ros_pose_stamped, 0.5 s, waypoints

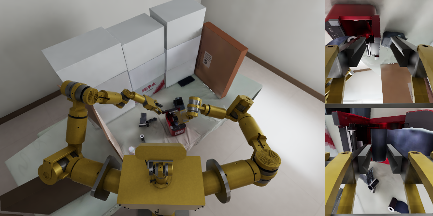R 470 -92 147, 45 18 -87, -81 -31 -49, 28. L 515 11 201, 26 -51 -82, 92 39 5, 45. Camera -193 -15 1255, 56 2 -83, 2 -100 -1
right_pose: {position: {x: 0.4705, y: -0.0918, z: 0.1467}, orientation: {x: -0.798, y: 0.547, z: -0.142, w: 0.209}}
right_gripper: {position: 0.0275}
left_pose: {position: {x: 0.5149, y: 0.0111, z: 0.2009}, orientation: {x: 0.534, y: 0.790, z: -0.147, w: 0.264}}
left_gripper: {position: 0.0450}

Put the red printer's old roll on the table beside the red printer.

right_pose: {position: {x: 0.4689, y: -0.0924, z: 0.1440}, orientation: {x: -0.797, y: 0.548, z: -0.141, w: 0.211}}
right_gripper: {position: 0.0241}
left_pose: {position: {x: 0.5572, y: 0.0782, z: 0.3151}, orientation: {x: 0.548, y: 0.765, z: -0.138, w: 0.307}}
left_gripper: {position: 0.0454}
